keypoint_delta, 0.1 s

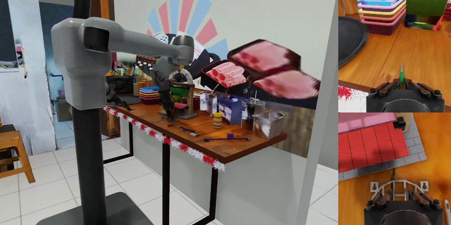R 16 386 1354, 21 96 16, 61 -1 -79, 29. L -283 387 1577, 53 60 60, 75 0 -66, 11. Camera 399, 0 25 97, 100 -1 0

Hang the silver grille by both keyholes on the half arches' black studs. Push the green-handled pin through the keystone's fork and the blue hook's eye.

R498493500508499489492499510 L499491500492500507509500493
